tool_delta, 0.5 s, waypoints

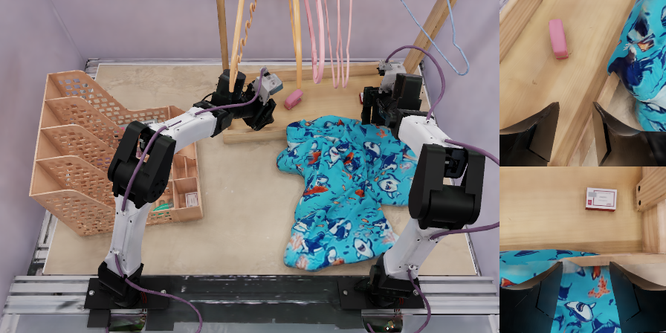R 355 861 636, -2 64 77, 100 -3 5, 60. L 49 870 643, 73 49 47, 53 3 -85, 42. Camera 961, 0 88 47, 100 0 0

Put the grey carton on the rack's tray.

R434463357540503490499 L441452339496462507501
